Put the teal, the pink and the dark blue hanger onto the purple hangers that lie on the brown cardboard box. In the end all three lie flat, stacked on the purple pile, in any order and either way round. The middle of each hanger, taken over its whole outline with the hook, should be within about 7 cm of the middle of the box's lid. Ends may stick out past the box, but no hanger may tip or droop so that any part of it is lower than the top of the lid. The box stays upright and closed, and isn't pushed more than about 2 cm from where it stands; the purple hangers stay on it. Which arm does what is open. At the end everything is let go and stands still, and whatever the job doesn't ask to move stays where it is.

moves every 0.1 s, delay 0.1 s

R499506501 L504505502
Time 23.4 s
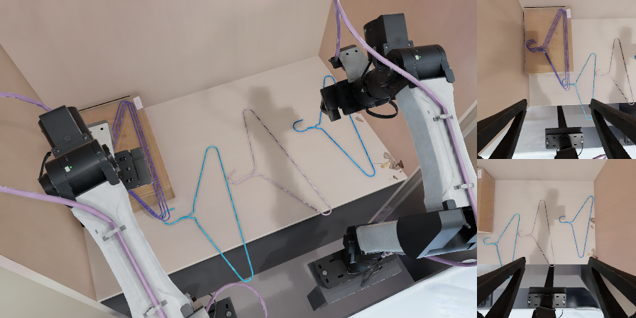C560 R557654377483588544593499538090 L441655331486588544594498535090

R497512502501499501500 L508510503
R494524505503498502489 L517519506500500500490
R491530507507497503489 L523522509501500501490
R491519508508498504493 L517514509503499502494
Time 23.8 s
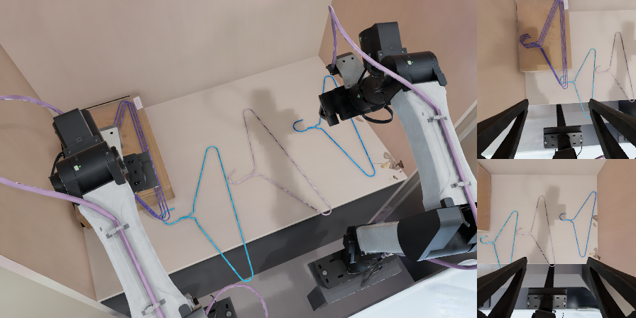C560 R557661377483589542593500538083 L445661331489590541595497532083

R488517511510497505487 L515514511503497502489
R485518515512496506487 L515517513504497503489
R483529513511495506493 L521524513503497502494
R485517512510496506500 L514515510503497502500
